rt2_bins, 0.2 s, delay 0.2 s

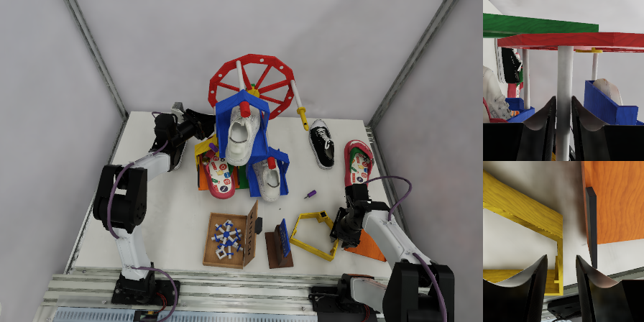R 177 -310 40, 15 -7 -99, -40 -91 0, 31. L 510 117 250, 71 -71 1, 3 5 100, 14. Camera -127 33 931, 57 0 -82, 3 -100 3

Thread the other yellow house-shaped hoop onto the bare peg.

0 128 128 128 128 128 128 166 128 128 128 128 128 128 255
